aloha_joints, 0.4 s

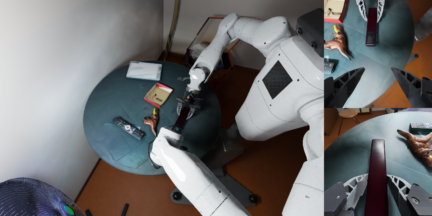R joints -57 -19 14 -121 44 27 9, 291 -116 26, 24 53 -81, 90 -43 -1, 47. L joints 19 -39 -1 -100 -13 20 -69, 356 103 95, -15 -34 -93, -92 39 1, 69. Camera 398 336 753, 3 -57 -82, -100 -5 0
[0.329, -0.683, -0.020, -1.738, -0.224, 0.343, -1.198, 0.88, -1.000, -0.324, 0.244, -2.114, 0.776, 0.480, 0.155, 0.59]

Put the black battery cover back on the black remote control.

[0.287, -0.574, -0.044, -1.731, -0.240, 0.245, -1.271, 0.89, -0.946, -0.265, 0.380, -2.280, 1.098, 0.663, -0.083, 0.46]
